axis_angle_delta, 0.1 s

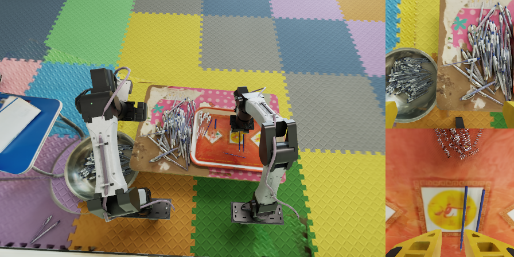R 349 -164 53, -3 0 -100, -4 -100 0, 19. L 273 274 317, 48 -1 -88, -1 -100 1, 94. Camera -132 35 984, 46 1 -89, 4 -100 1

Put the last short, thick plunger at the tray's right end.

right position: 2.6 4.2 0.7; rotation: 0.28 -0.69 -0.67 2.2; gripper: 1.9
left position: 0.0 0.0 0.0; rotation: 0.48 -0.55 -0.68 0.1
